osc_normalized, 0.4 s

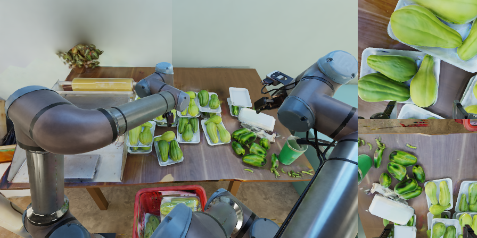R 372 -370 420, 47 0 -88, 3 100 2, 88. L 567 17 161, -9 -2 -100, 94 33 -9, 74. Camera -128 -4 898, 69 -4 -72, -3 -100 3

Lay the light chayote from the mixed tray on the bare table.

[0.000, 0.000, 0.000, 0.000, 0.000, 0.000, -1.00, -0.007, 0.002, -0.301, 0.000, 0.000, 0.000, -0.70]
